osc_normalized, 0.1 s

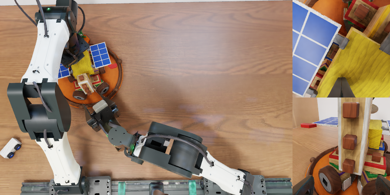R 282 214 93, 81 59 0, 59 -81 1, 64. L 414 276 138, 3 13 -99, 70 -71 -7, 0. Camera 23 33 887, 32 0 -95, -1 -100 0

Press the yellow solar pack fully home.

[0.000, 0.000, 0.000, 0.000, 0.000, 0.000, -0.40, -0.013, 0.000, 0.068, -0.004, 0.010, 0.003, 1.00]
